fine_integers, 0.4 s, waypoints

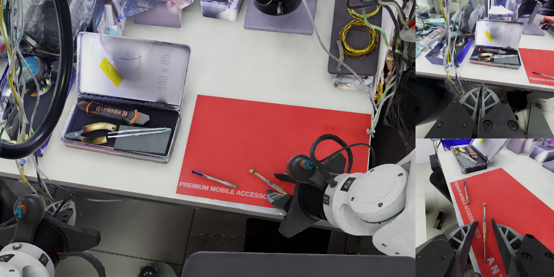R 353 12 12, 40 57 -72, 82 -57 0, 33. L 295 327 75, 77 1 -64, 2 -100 0, 0. Camera 26 12 856, 43 12 -89, 7 -99 -10
35275,1220,1246,-23264,-12266,-9429,3287,29471,32731,7480,-28426,-265,-13247,0

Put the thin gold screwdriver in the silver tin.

35246,1268,1248,-23243,-12292,-9428,0,29449,32744,7473,-28426,-273,-13233,0
